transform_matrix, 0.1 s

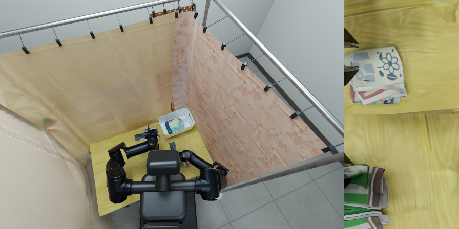R 262 -73 34, 15 3 -99, 21 -98 1, 10. L 438 122 107, 19 6 -98, 96 19 20, 28. Camera -88 -40 1470, 49 -1 -87, -2 -100 0
right matrix: 0.965 0.215 0.151 0.262 0.213 -0.977 0.026 -0.073 0.153 0.007 -0.988 0.034; gripper: 0.010
left matrix: -0.204 0.961 0.188 0.438 0.979 0.195 0.064 0.122 0.025 0.197 -0.980 0.107; gripper: 0.028

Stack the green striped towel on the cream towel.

right matrix: 0.965 0.209 0.158 0.263 0.207 -0.978 0.026 -0.072 0.160 0.008 -0.987 0.035; gripper: 0.000
left matrix: -0.203 0.961 0.188 0.437 0.979 0.195 0.064 0.122 0.025 0.197 -0.980 0.107
